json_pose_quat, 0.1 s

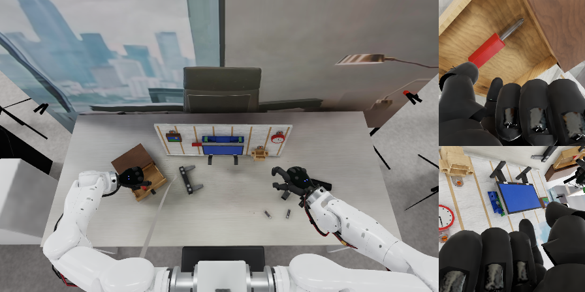R 358 -206 279, 5 85 -52, -99 -2 -14, 24, tips -18 -132 192, -8 -161 191, -19 -118 105, -9 -115 98, 5 -116 88. L 425 367 53, -13 -12 -98, 62 -79 2, 24, tips -18 139 199, -12 165 191, -13 122 113, 1 121 103, 13 122 91. Camera 22 -5 1233, 45 1 -89, -2 -100 -2
{"right": {"position": [0.358, -0.206, 0.279], "rotation": [0.385, -0.647, 0.583, 0.305], "gripper": 0.024, "thumb": [-0.018, -0.132, 0.192], "index": [-0.008, -0.161, 0.191], "middle": [-0.019, -0.118, 0.105], "ring": [-0.009, -0.115, 0.098], "little": [0.005, -0.116, 0.088]}, "left": {"position": [0.425, 0.367, 0.053], "rotation": [0.038, 0.942, 0.324, -0.081], "gripper": 0.024, "thumb": [-0.018, 0.139, 0.199], "index": [-0.012, 0.165, 0.191], "middle": [-0.013, 0.122, 0.113], "ring": [0.001, 0.121, 0.103], "little": [0.013, 0.122, 0.091]}}

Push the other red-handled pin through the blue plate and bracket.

{"right": {"gripper": 0.025, "thumb": [-0.017, -0.132, 0.192], "index": [-0.008, -0.160, 0.191]}, "left": {"position": [0.424, 0.370, 0.050], "rotation": [0.032, 0.943, 0.321, -0.083], "gripper": 0.025, "index": [-0.012, 0.164, 0.191], "little": [0.013, 0.122, 0.090]}}
